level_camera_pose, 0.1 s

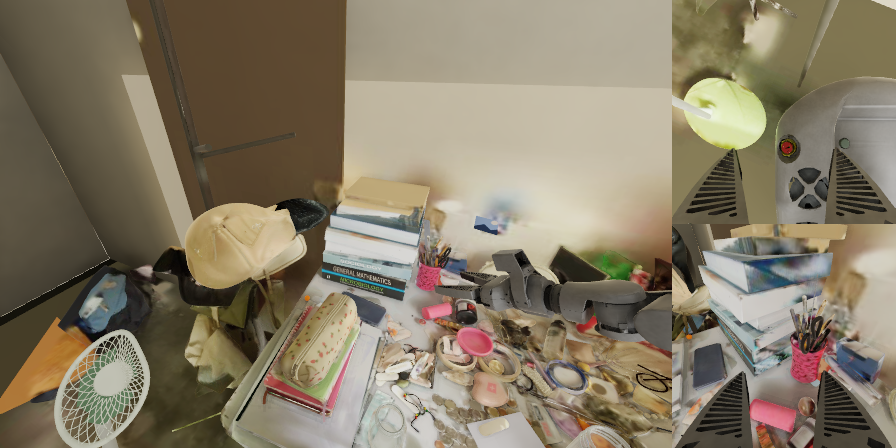R 322 520 564, -44 51 74, 86 0 52, 97. L -228 901 114, -1 98 18, 100 0 1, 119. Base. Camera 645, 0 51 86, 100 0 0
R581630391456551574586500552097 L443725279499598518600500501119 B500500500

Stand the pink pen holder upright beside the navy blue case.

R586631398458543580588499547098 L443725278499598518600500501119
